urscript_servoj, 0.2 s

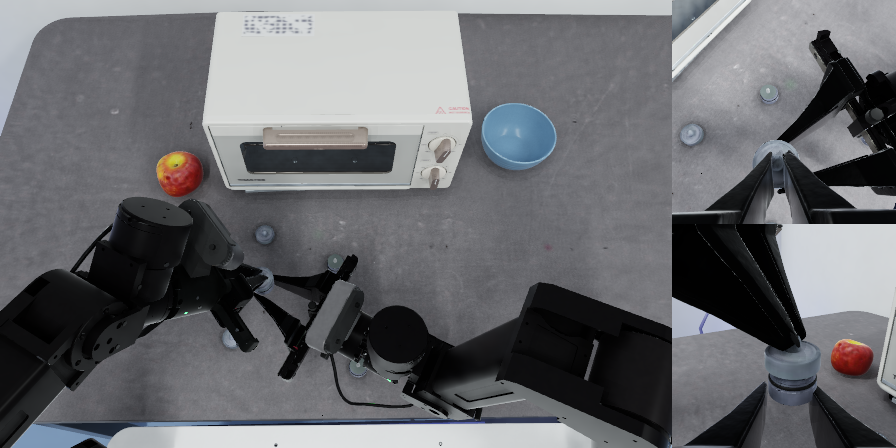R joints 62 113 33 79 2 -2, 231 108 135, 50 86 -2, 86 -50 0, 25. L joints -30 60 49 -39 15 20, 231 119 177, 38 -54 -75, -82 -57 0, 8. Camera 5 23 779, 44 0 -90, -2 -100 -1
servoj([1.0835, 1.9658, 0.5789, 1.3819, 0.0314, -0.0281]) # right
rq_move(184) # right
servoj([-0.5282, 1.0531, 0.8507, -0.6822, 0.2662, 0.3571]) # left
rq_move(233) # left

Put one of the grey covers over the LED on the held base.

rq_move(255) # right
servoj([-0.5282, 1.0531, 0.8490, -0.6801, 0.2662, 0.3571]) # left
rq_move(197) # left
